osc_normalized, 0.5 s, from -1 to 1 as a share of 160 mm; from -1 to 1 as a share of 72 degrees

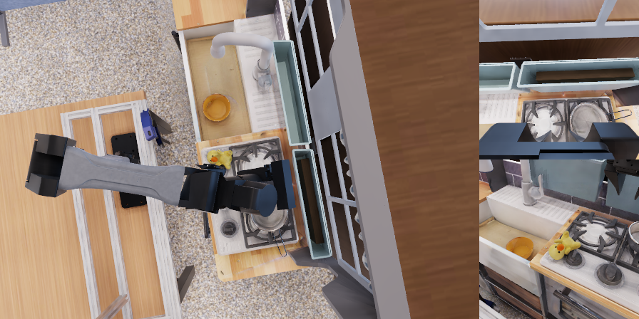R 339 -99 132, 64 -3 -77, -4 -100 1, 28. Camera 291 -72 962, 1 5 -100, 98 -17 0

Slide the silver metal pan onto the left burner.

[0.003, -0.105, -0.108, 0.005, 0.026, -0.001, 0.24]
